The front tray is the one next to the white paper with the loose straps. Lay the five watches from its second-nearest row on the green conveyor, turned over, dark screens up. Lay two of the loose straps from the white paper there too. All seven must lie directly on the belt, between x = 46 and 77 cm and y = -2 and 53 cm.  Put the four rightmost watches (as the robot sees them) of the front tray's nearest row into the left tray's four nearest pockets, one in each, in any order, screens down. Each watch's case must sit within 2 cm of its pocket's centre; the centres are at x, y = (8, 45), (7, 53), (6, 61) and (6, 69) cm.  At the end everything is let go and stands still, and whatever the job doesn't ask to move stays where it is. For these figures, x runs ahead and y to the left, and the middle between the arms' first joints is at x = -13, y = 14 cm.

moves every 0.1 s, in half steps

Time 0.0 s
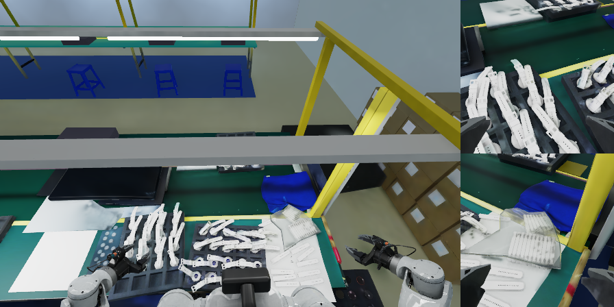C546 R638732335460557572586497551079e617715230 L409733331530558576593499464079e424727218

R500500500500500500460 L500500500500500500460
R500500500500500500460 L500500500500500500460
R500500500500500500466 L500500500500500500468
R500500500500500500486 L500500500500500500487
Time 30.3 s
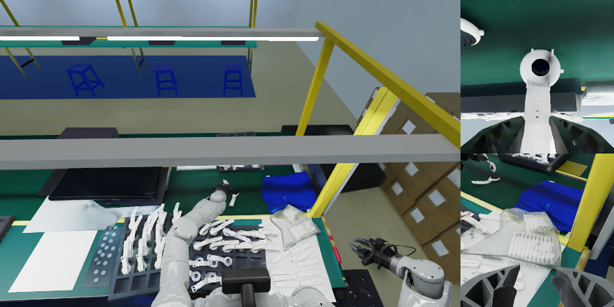C546 R638732335460557572586497551032e617715230 L498779451517547587402500519019e454707334

L498504472
L496506470
L496508470
L496508470
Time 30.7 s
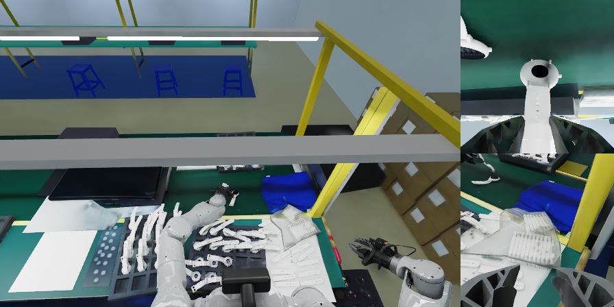C546 R638732335460557572586497551032e617715230 L497780446517547587402500519019e448706334

L496508470
L494508474498500502490
L496510476494500502490
L497506486
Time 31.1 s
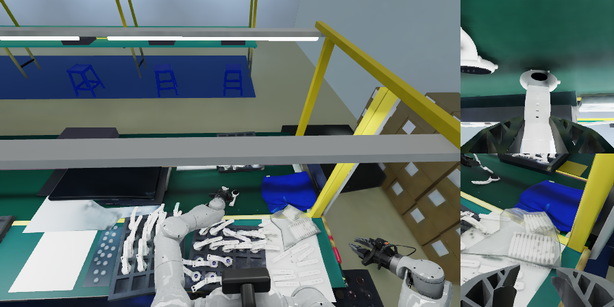C546 R638732335460557572586497551032e617715230 L496782441517549586402500519019e445704333

L497506488496500500490
L495510486494500502490
L497508486494500502490
L497508488
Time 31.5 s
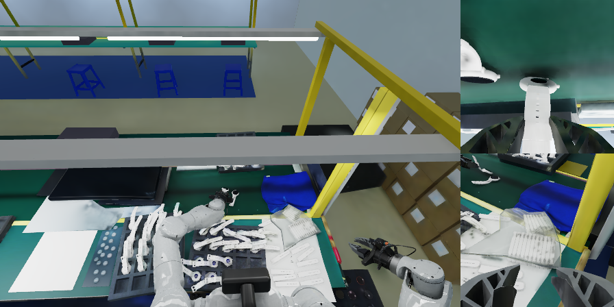C546 R638732335460557572586497551032e617715230 L496783438516552584402500519019e443704333

L497510488
L495514488
L497514488
L497512490496500502522
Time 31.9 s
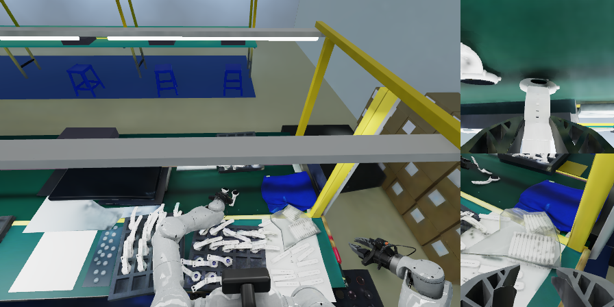C546 R638732335460557572586497551032e617715230 L496784437517552584402500519020e443704333

L497510492496500502522
L496506496498500500519
hold
hold
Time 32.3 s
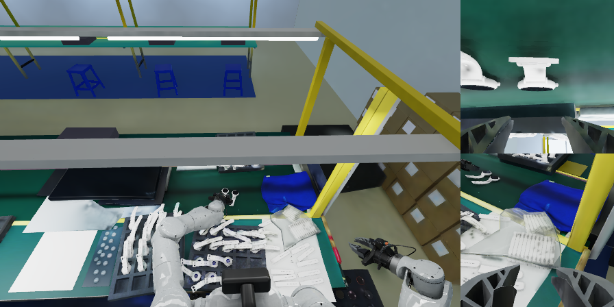C546 R638732335460557572586497551032e617715230 L495785437516553583402500519040e442704333

hold
hold
L500490496
L500478494
L500476498
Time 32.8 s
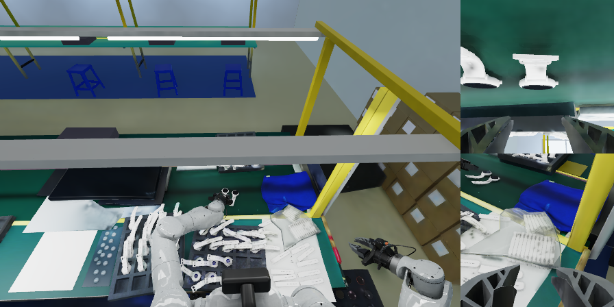C546 R638732335460557572586497551032e617715230 L495783435516553583402500519040e441702333

L500474498
L498472496
L500476500
L502488502
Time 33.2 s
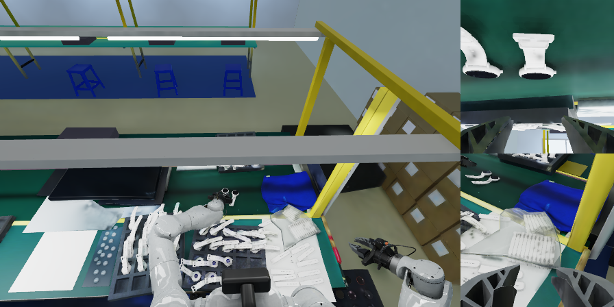C546 R638732335460557572586497551032e617715230 L495780435516553583402500519040e439700333

L502494502
L502496502
L502496502
L502494502
L500496502
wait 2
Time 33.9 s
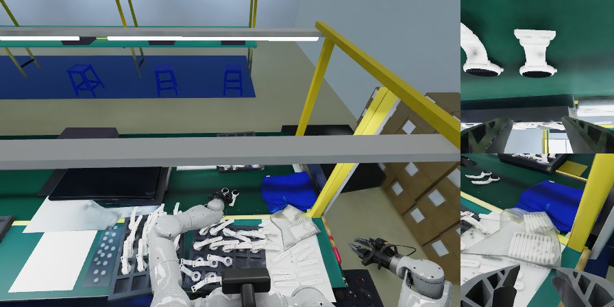C546 R638732335460557572586497551032e617715230 L495779435516553583402500519040e439699333

hold
L498496498500498500500e498496500
L490486493496490496500e494486500
L481474485491482491500e486472499
L474462474487478489500e478458497
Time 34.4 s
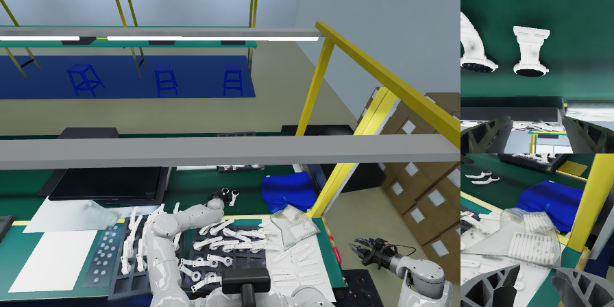C546 R638732335460557572586497551032e617715230 L492776432511557582401505509040e437696332

L471454458483474489500e472446492
L468452438477470490500e469438490
L470456416473468490500e467434484
L471458394468470492500e463432478
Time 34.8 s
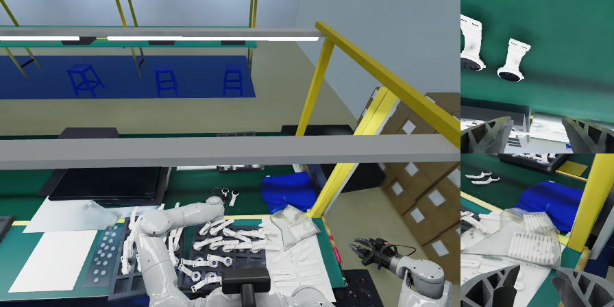C546 R638732335460557572586497551032e617715230 L485769418497571570402512484040e430684330

L472462372462474495500e464432474
L474464356460478499500e464434468
L476466348462482501500e466440466
L476468346464486504500e468448464
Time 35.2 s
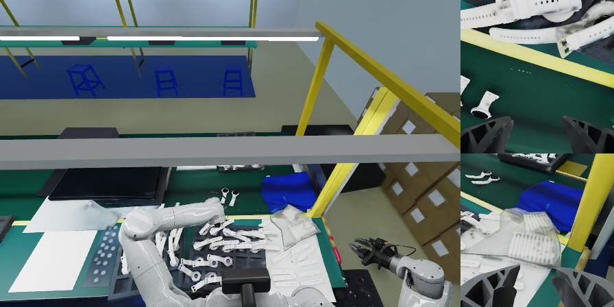C546 R638732335460557572586497551032e617715230 L480763391489587549406507467040e424672324

L476470354466488506500e472456466
L478474374470492506500e480464471
L482478407478496507500e486474477
L488486445488498505500e491486487
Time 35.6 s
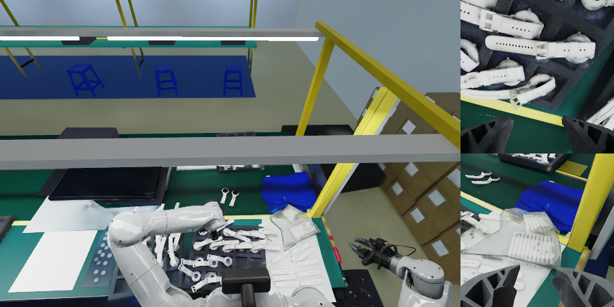C546 R638732335460557572586497551032e617715230 L475758364482595526409494460040e420665318

L495496478e496494494
L498500496
L498500500
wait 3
L503510490496498496500e494508498
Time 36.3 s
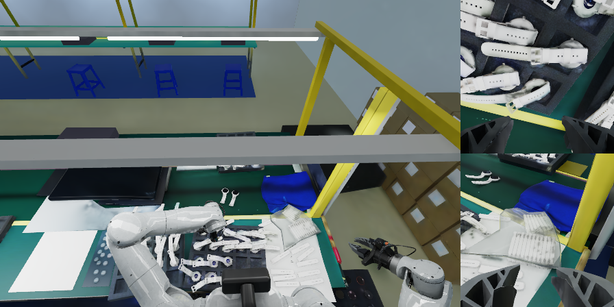C546 R638732335460557572586497551032e617715230 L475758363482595525409493460040e418666317

L510532471483490483500e478528495
L522558445468478466500e461556487
L529572430457464451500e446580474
L533574420450452443500e437592458
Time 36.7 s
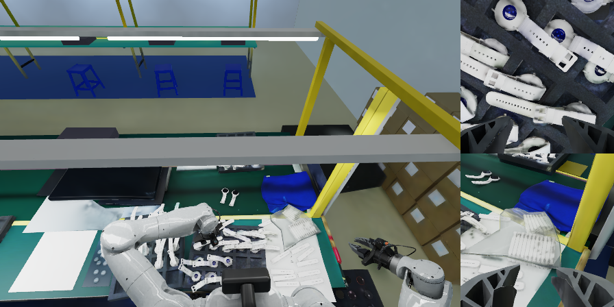C546 R638732335460557572586497551032e617715230 L480769350507600500418506443040e410676313

L529566424448442438500e434594439
L520552439450434439500e437588424
L503540460456428445500e444574412
L483532479463430453500e454554411
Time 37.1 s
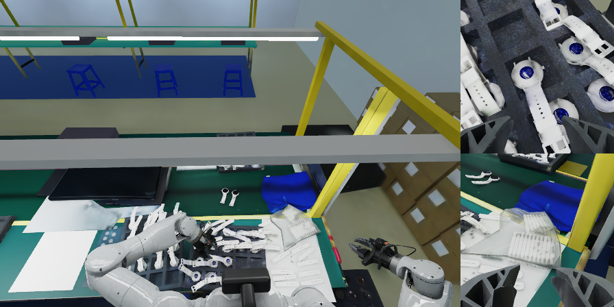C546 R638732335460557572586497551032e617715230 L484777340548586482451510413040e399691300

L468528492470436464500e465536418
L462524499478448476500e476522436
L470516502487468489500e487510461
L486508501494488496500e495504486
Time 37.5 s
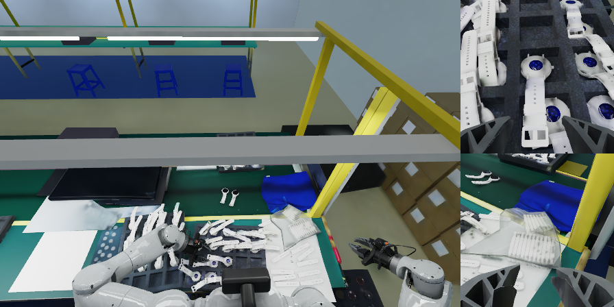C546 R638732335460557572586497551032e617715230 L478781339569572491487500401040e394696287

L498502502
hold
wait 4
L506506500500500500494
L514514499500500500494
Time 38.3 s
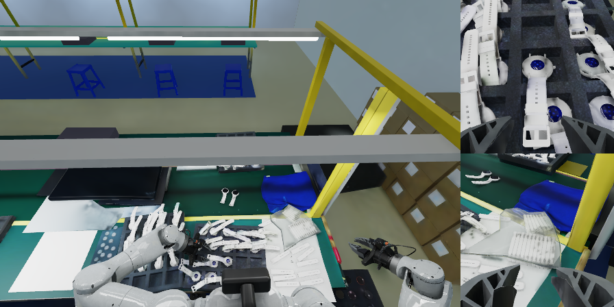C546 R638732335460557572586497551032e617715230 L479782339569572491487500401037e394696287

L518518499
L516520497
L514520497
L514520495
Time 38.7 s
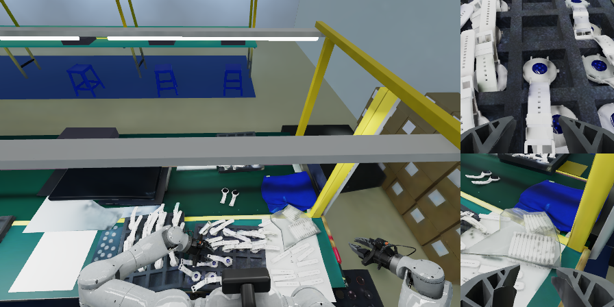C546 R638732335460557572586497551032e617715230 L483785339569572491487500401035e395698290

L516520495
L516520495
L512518495
L508516497
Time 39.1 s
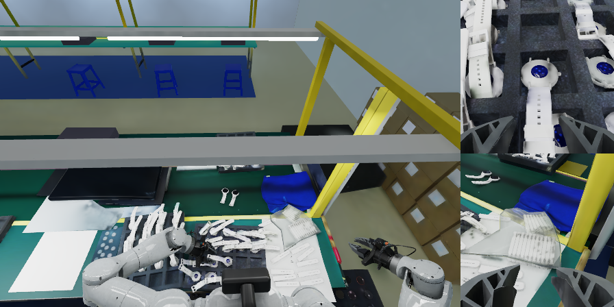C546 R638732335460557572586497551032e617715230 L486788339569572491487500401035e396699293

L506512496
L504510496
L500506498500498502466
L500504498500498502466
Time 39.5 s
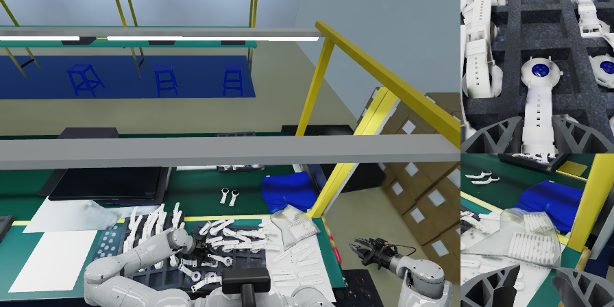C546 R638732335460557572586497551032e617715230 L486789339569572492488500401022e397700293

L500502496500500500479
L498502496500500500482
L498502498500500500482
L500502498500500500482
L500490498
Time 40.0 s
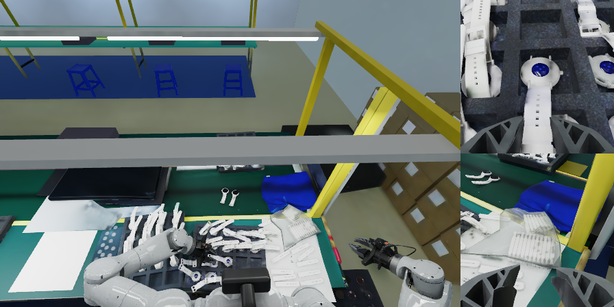C546 R638732335460557572586497551032e617715230 L487789338569572492488500401019e397700293

L500478498
L500468502
L502466506
L502466506
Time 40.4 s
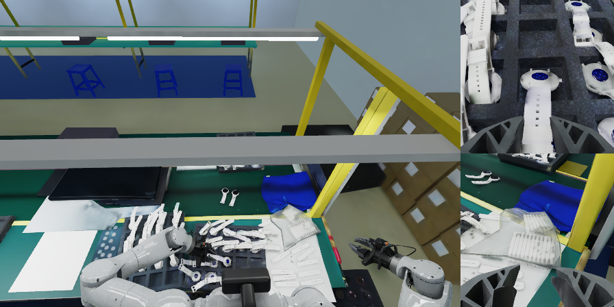C546 R638732335460557572586497551032e617715230 L486785338569572491488499401019e396698291

L502466504
L502466504
L502466504
L502476504
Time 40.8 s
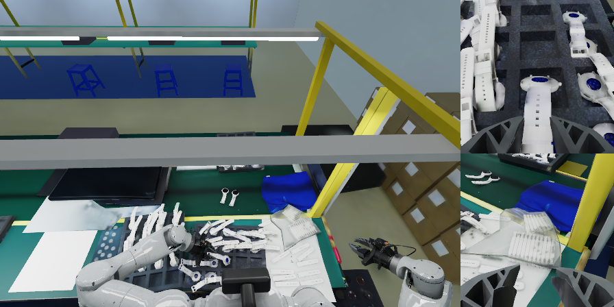C546 R638732335460557572586497551032e617715230 L486779338569572491488499401019e395696289

L502488504
L502496504
L502496504
L502496504
L502496502
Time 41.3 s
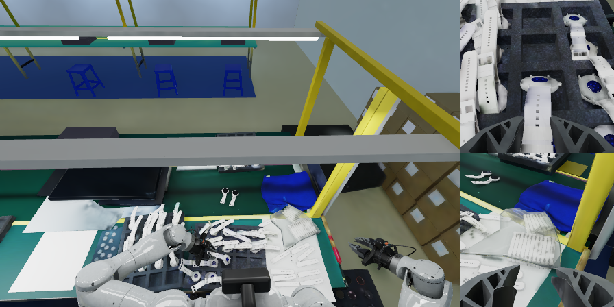C546 R638732335460557572586497551032e617715230 L486778338569572492488500401019e395696290

hold
hold
L504492504504508502490e503498510
L513472517515528511490e514488537
L519448541532552524490e528472568
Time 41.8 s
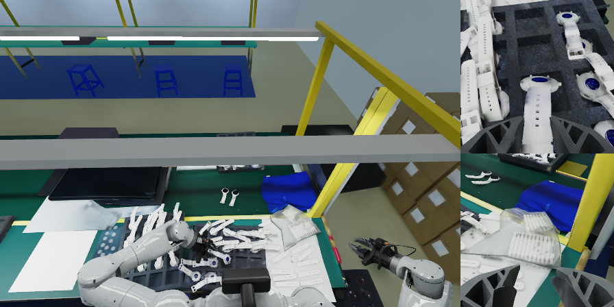C546 R638732335460557572586497551032e617715230 L488775340563577487474506404019e397694294

L514424565545566539490e542450589
L500404586553568552490e554428592
L487384601558562560490e563410582
L481376603556550560490e564404564
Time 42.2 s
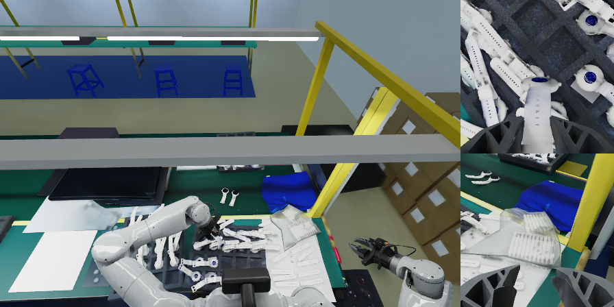C546 R638732335460557572586497551032e617715230 L486756356524597498429516431019e407681310

L484384587549534551490e555414542
L490420557532518534490e537442522
L496464526513506513490e516474507
L497492508
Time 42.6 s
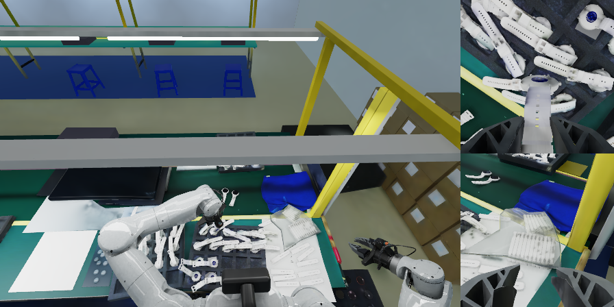C546 R638732335460557572586497551032e617715230 L485743365505599514418512443019e414670315

hold
hold
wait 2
L499504512502498500490e502502502
L499516540508496501490e507504509
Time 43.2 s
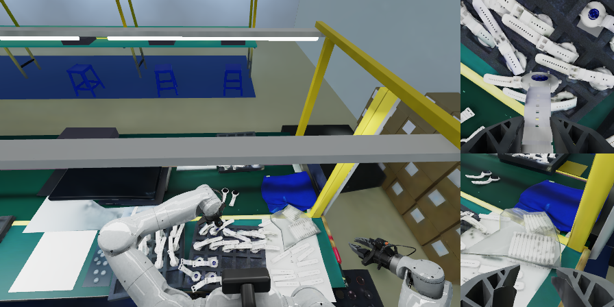C546 R638732335460557572586497551032e617715230 L485743368505599516419514443019e414671316

L497534576514492501490e519510519
L489552609520490501490e528516530
L479566637528490504490e536524536
L466578654531492510490e543530541
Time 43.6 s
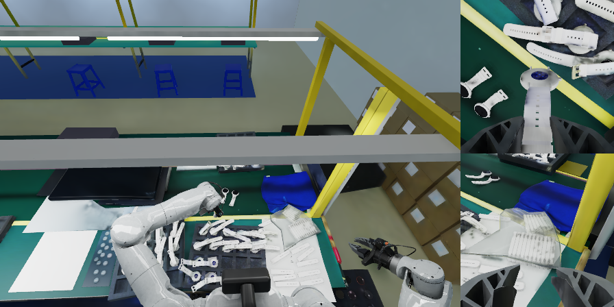C546 R638732335460557572586497551032e617715230 L483751388504595532422522442019e419673321

L455582663537496515490e553538546
L449580667541504521490e557544544
L447574659542512525490e561548542
L456562647542520529490e566552536
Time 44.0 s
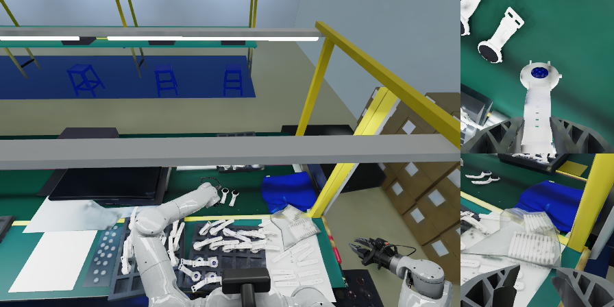C546 R638732335460557572586497551032e617715230 L474766427494578562415529456019e431682330

L467550632542526533490e566556532
L488538613538534533490e566556526
L508530591532538532490e561554518
L521520572528538532490e557550514
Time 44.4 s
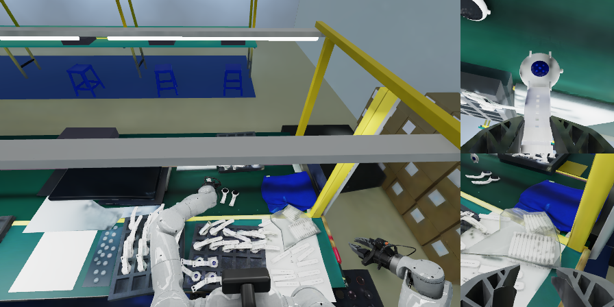C546 R638732335460557572586497551032e617715230 L473771448497559581403519482019e443691335

L533518550524536530490e551546509
L536514534518532525490e542538505
L531512520511526519490e532528502
L519508511505516512490e520516501
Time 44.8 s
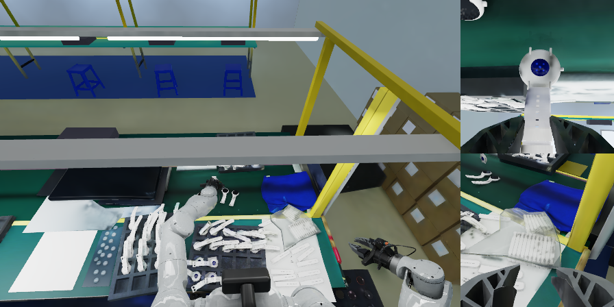C546 R638732335460557572586497551032e617715230 L480773456508547588400502508019e451698336

L506506504502506506490e508508501
L504504500
L504502498
L504502498
L504502498
L504502498
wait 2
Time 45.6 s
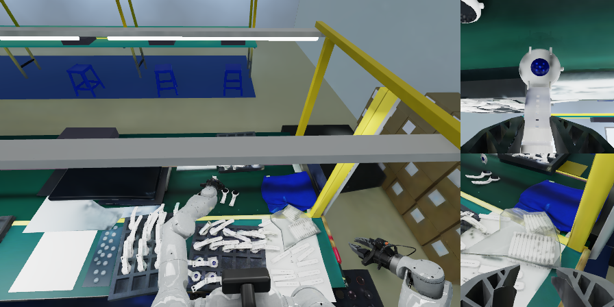C546 R638732335460557572586497551032e617715230 L481773456509547588400500510019e452699336

hold
hold
L500512500
L500524498
L497526490
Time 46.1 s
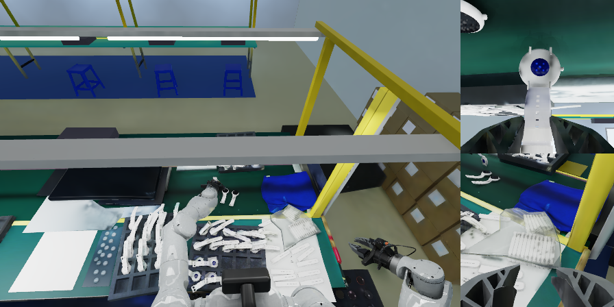C546 R638732335460557572586497551032e617715230 L481776456509547588401500510019e453701336

L495520486
L493514478
L492512473
L492508471
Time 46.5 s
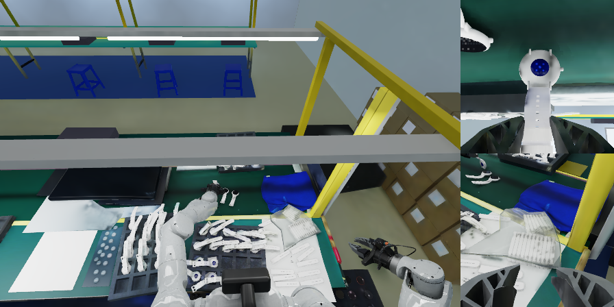C546 R638732335460557572586497551032e617715230 L481779452509547588401500510019e450701335

L492506471
L492508471
L492510471
L492508471
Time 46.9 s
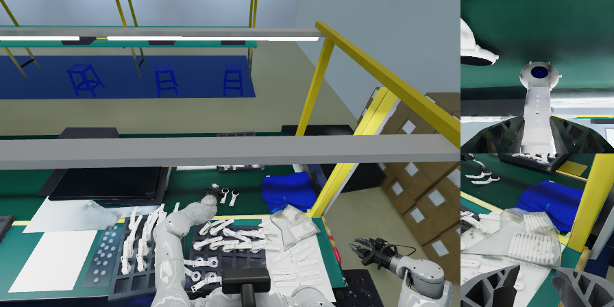C546 R638732335460557572586497551032e617715230 L481780446509547588401500510019e446698335

L492508471
L492508473496500500490
L492512475494500502490
L493504487
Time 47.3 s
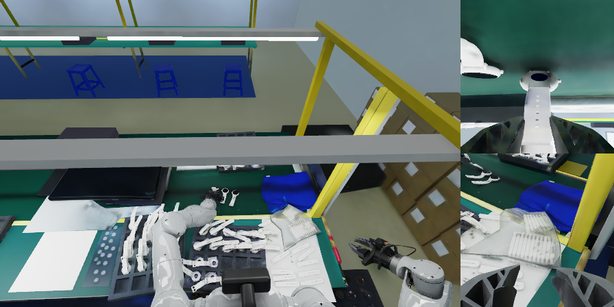C546 R638732335460557572586497551032e617715230 L480782440509549587401500510019e443696334

L495508490494498502490
L493510487494498502490
L493508489496500500490
L493508489
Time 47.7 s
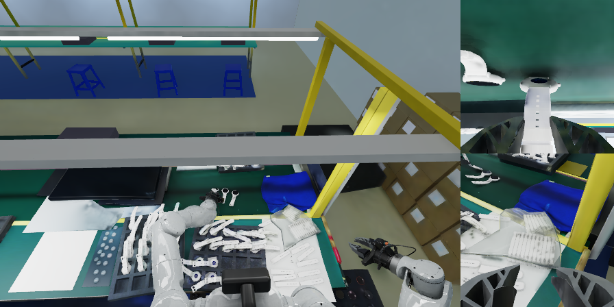C546 R638732335460557572586497551032e617715230 L480784438509551585401500510019e443695334

L491512487496500500490
L493516485
L493514487
L495512490498500502522
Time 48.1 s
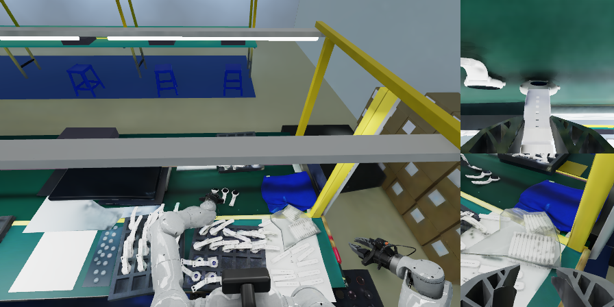C546 R638732335460557572586497551032e617715230 L480785437509552585401501510020e442695334

L494510494498500502522
L494508496498500502519
L494502500
L494502500
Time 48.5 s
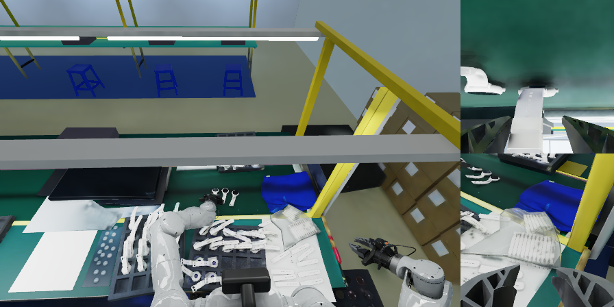C546 R638732335460557572586497551032e617715230 L479786436509553584401500510040e442695334

hold
hold
L498488498
L498476496
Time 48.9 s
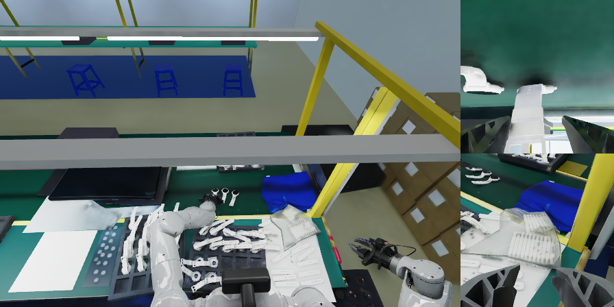C546 R638732335460557572586497551032e617715230 L479785436509553584401500510040e441694334

L500480496
L500480496
L499476492
L498480496
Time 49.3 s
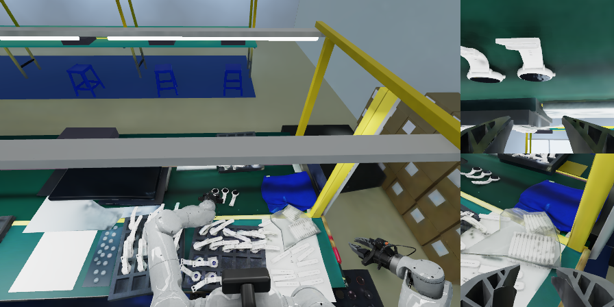C546 R638732335460557572586497551032e617715230 L479780435509553584401500510040e439690334

L500492498
hold
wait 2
L498498498498498500500e500494500
L494490494494496500500e498480500
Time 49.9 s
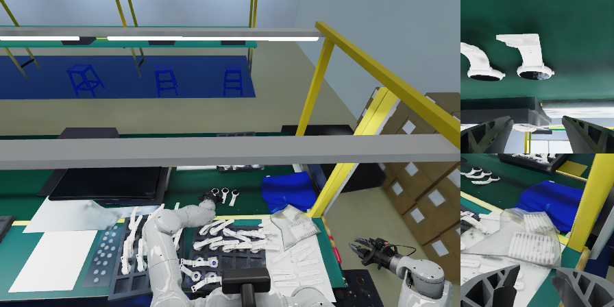C546 R638732335460557572586497551032e617715230 L478780434508554584400500509040e439688333

L491480485486494497500e496460498
L484470473480490495500e494438494
L479462460476488494500e495422490
L476458444470488494500e493410482
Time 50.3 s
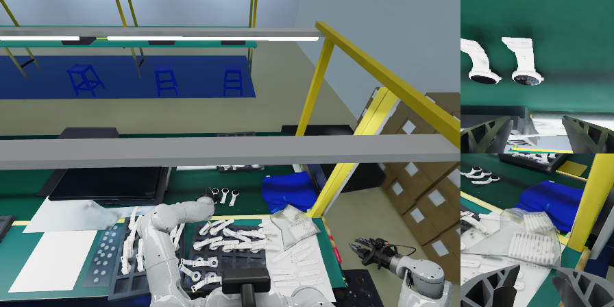C546 R638732335460557572586497551032e617715230 L475775427504567574400505501040e438676332

L473454430466484494500e492402473
L470448416466482492500e492400463
L472448402465482490500e491400455
L475448392465480486500e491404447
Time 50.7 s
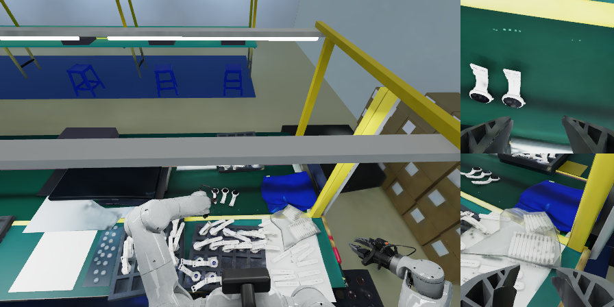C546 R638732335460557572586497551032e617715230 L470768411501582557401510487040e436659326

L481448391467480484500e492412441
L487452391469480484500e494422441
L495456401473482484500e496436444
L502464416479486487500e495448450
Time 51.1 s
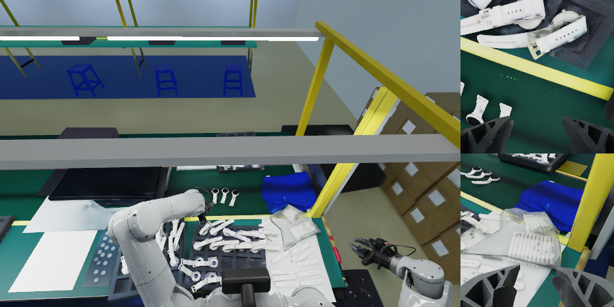C546 R638732335460557572586497551032e617715230 L468759388505593537406517470040e435643314

L502472438485488489500e497464462
L503482460490492493500e498478474
L499492484e499490488
L500498496
